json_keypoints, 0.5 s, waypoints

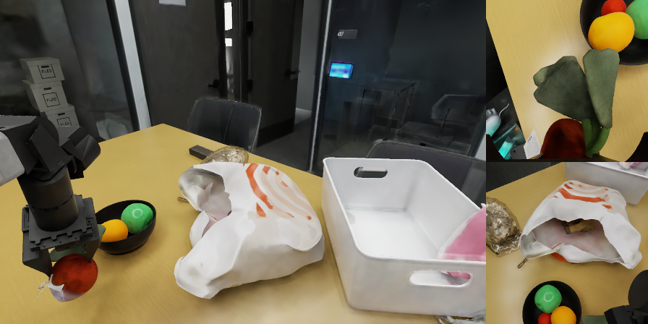R 178 111 143, 5 33 -94, 90 -43 -11, 49. Camera 72 -319 510, 74 49 -46, 54 -84 -2
{"arm": {"points": [171.7, 71.3, 255.9, 146.6, 126.2, 146.6, 208.6, 96.5, 139.3]}}

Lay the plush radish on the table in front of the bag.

{"arm": {"points": [121.5, 103.3, 210.8, 91.0, 146.1, 99.0, 143.5, 120.3, 90.4]}}
